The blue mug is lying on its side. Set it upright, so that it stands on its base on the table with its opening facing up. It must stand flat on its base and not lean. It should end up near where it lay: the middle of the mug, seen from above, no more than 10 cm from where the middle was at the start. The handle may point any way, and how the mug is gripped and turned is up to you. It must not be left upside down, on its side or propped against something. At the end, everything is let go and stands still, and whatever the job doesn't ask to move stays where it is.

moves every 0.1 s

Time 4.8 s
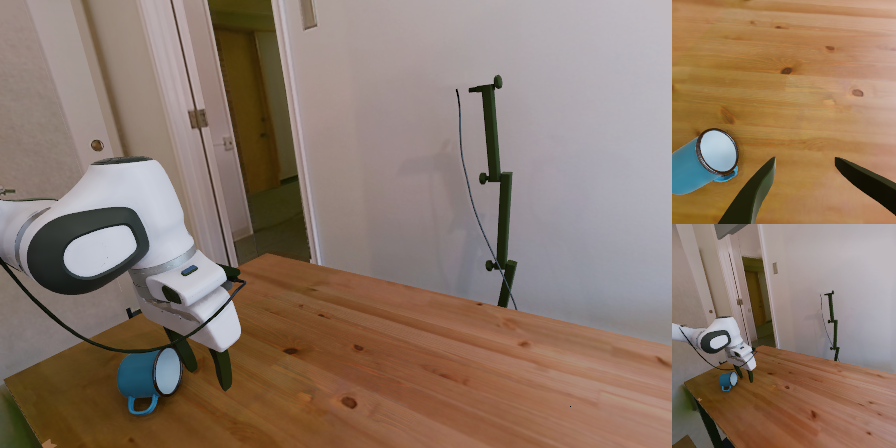C518 R438599377505600508581501441084e366495282

R498500504503492501500
R495500508505485503500
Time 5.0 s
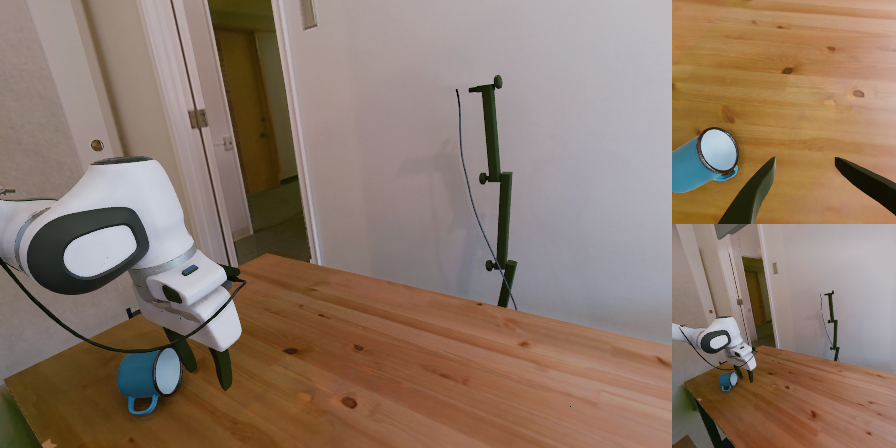C518 R438599377505600508582501442084e366495282

R493500513508479504500
R493501516510476505500
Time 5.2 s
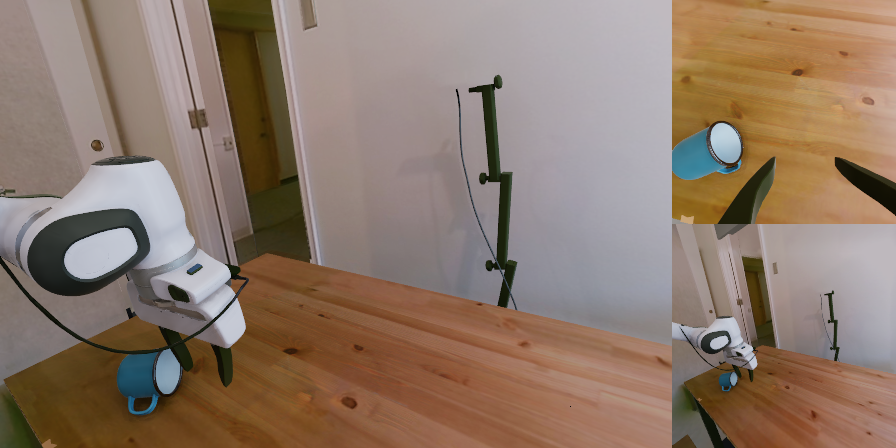C518 R437598379501599512588505453084e367495281

R493501517510474506500
R492502518510474506500
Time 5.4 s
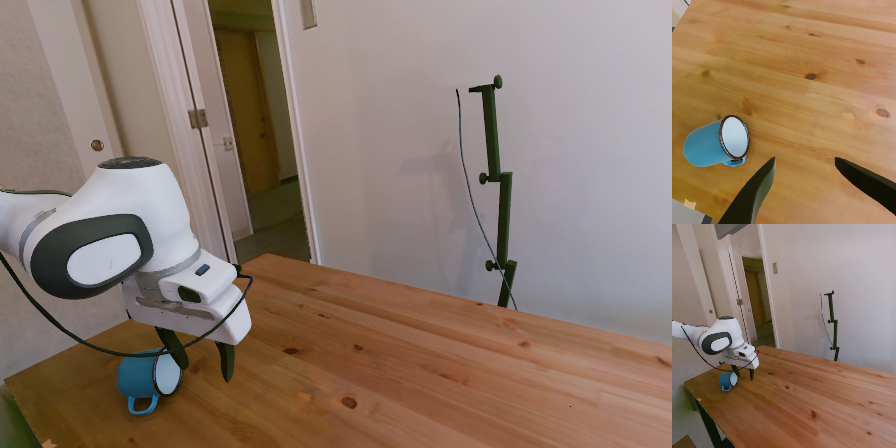C518 R436599381496599516593509465084e369495281

R493501519511474505500
R493500522511474505500
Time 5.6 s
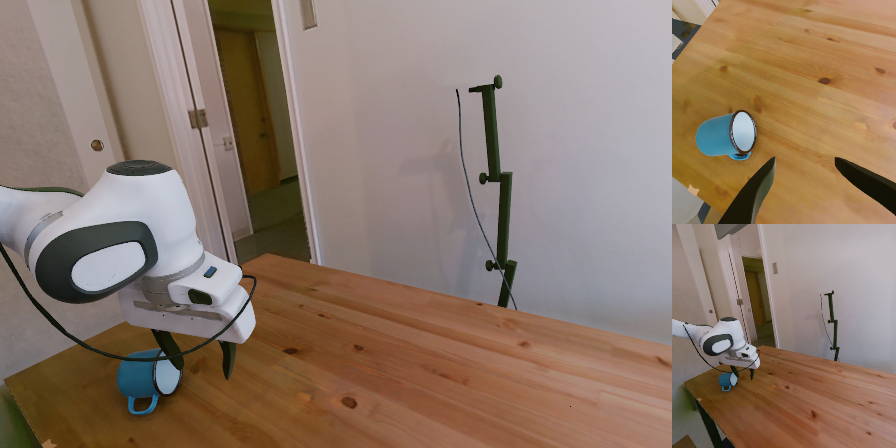C518 R434599383491598520597513478084e371495281

R494499523511474505500
R495499524511474505500
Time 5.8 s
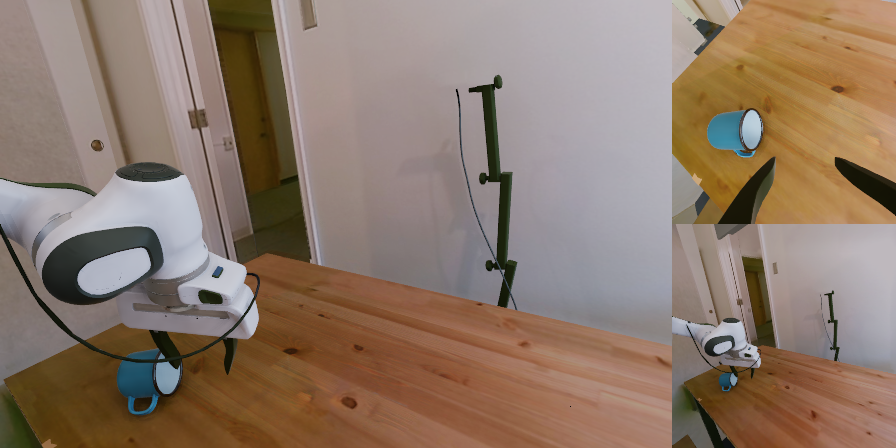C518 R433599385486596524598516491084e374495281

R495499524510473505494
R494499524510473505494
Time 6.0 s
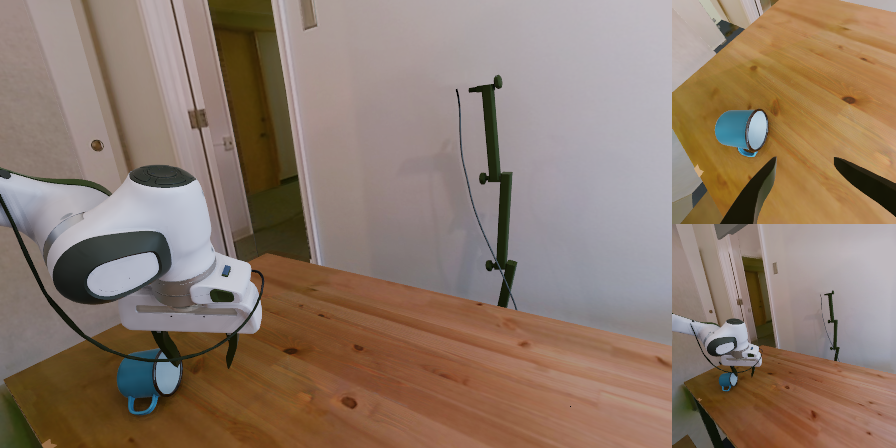C518 R432600388481595527598518505081e376494283

R493499524509473506491
R493499523509473507494
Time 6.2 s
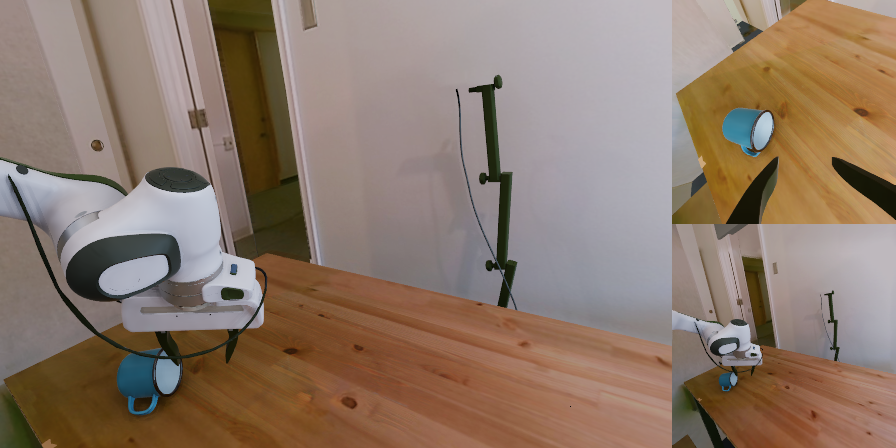C518 R430600391476593528596520519075e379494285

R493499523509473507492
R494499523509473506494
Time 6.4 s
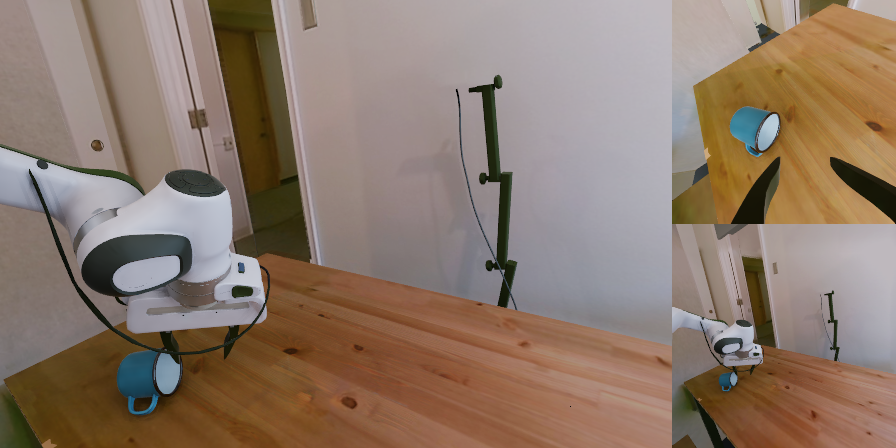C518 R429600393469591528592521532070e381494288

R494499523510473506491
R493499523510473506494
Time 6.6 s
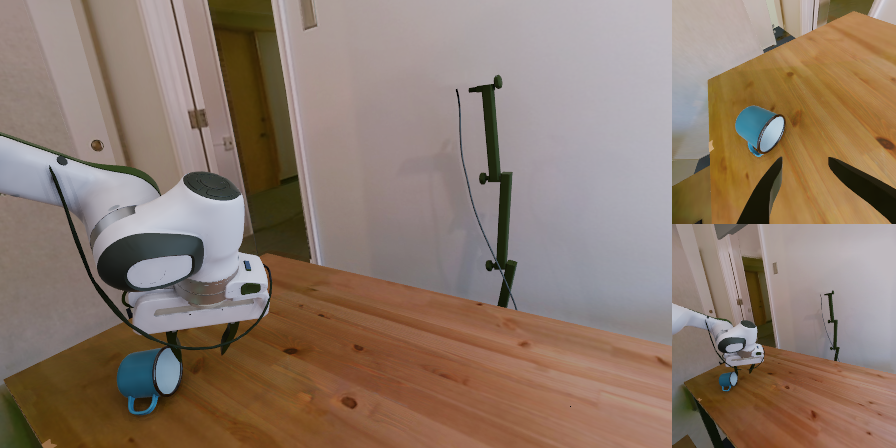C518 R428600396464589528587522545064e384494291

R493500522510473507492
R494500522510473507494
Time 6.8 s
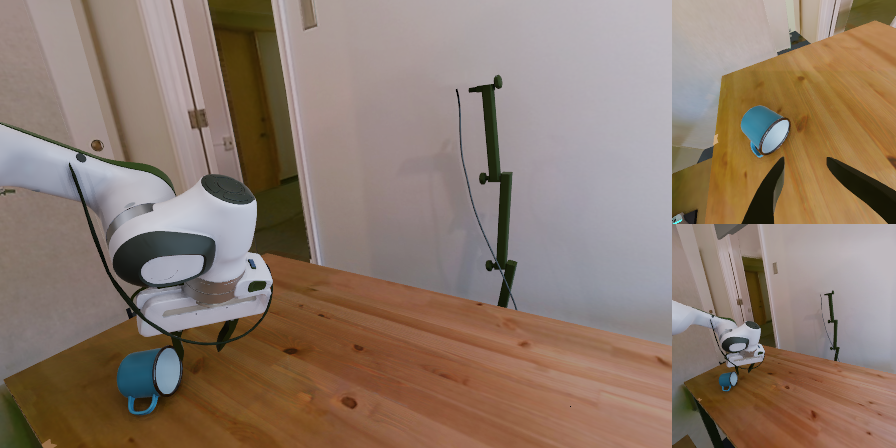C518 R427601398459587527581522554061e385494294

R494500522510473506492
R495501522510473506494
